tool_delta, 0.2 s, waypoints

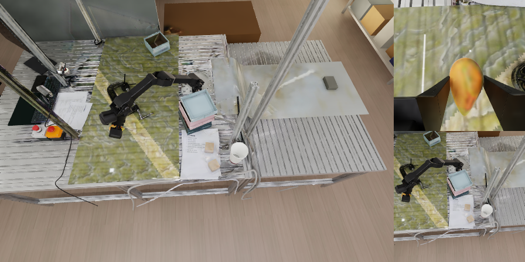R -469 991 526, -50 86 -2, -2 1 100, 45. Camera 1084, 0 89 45, 100 0 0

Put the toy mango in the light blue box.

R546603523491497511494
